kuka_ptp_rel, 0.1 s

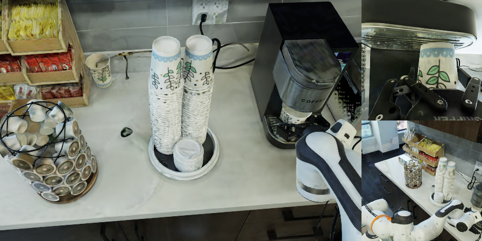R joints 96 -73 -108 -99 6 171 -85, 751 -330 92, 88 29 -37, -31 95 0, 88. Camera 147 -7 850, 60 3 -80, 4 -100 -1

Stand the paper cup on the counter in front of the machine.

GRIP(47.8)
